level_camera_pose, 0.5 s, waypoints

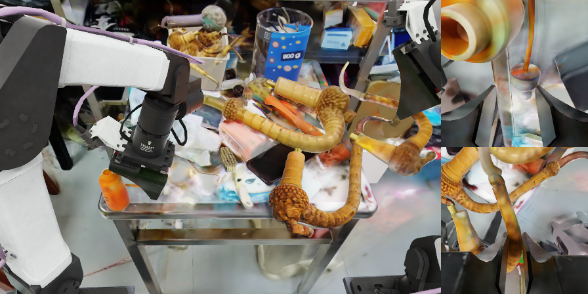R 315 326 392, -28 89 36, 80 1 60, 17. L -118 512 363, -35 93 -12, 4 14 99, 48. Camera 556, 2 74 67, 100 -3 0
R579582348472589536580501560017 L470628341465593488504514599048

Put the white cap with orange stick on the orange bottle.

R579582348472589536580501559000 L470632343466594495507508599048
